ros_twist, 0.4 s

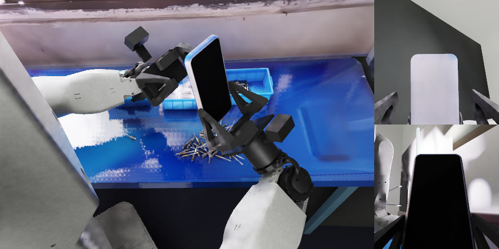R 394 -19 252, -24 79 56, 95 30 -2, 80. L 373 54 284, 22 -69 69, -96 -30 1, 89. Camera 170 -299 704, 27 49 -83, 84 -54 -4

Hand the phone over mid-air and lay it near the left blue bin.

right_twist: {linear: {x: 0.000, y: -0.001, z: -0.001}, angular: {x: 0.00, y: 0.00, z: 0.00}}
right_gripper: {position: 0.039}
left_twist: {linear: {x: 0.001, y: -0.003, z: 0.000}, angular: {x: 0.00, y: 0.00, z: 0.00}}
left_gripper: {position: 0.089}
